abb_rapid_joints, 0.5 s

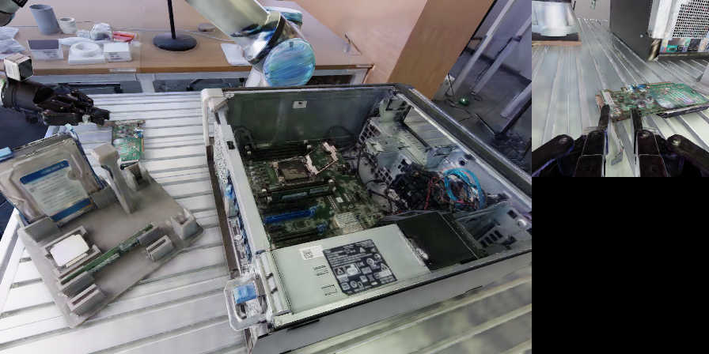R joints -10 -34 71 -50 -83 -3, 451 89 33, -93 30 -22, 29 95 9, 21. Camera 269 689 418, -28 -64 -72, -95 29 12
MoveAbsJ [-10.3,-34.3,70.7,-50.4,-82.9,-2.6], vmax, fine, tool0;
g_MoveTo 20.6;

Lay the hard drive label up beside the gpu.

MoveAbsJ [-10.3,-35.7,70.6,-48.8,-82.9,-2.6], vmax, fine, tool0;
g_MoveTo 64.4;
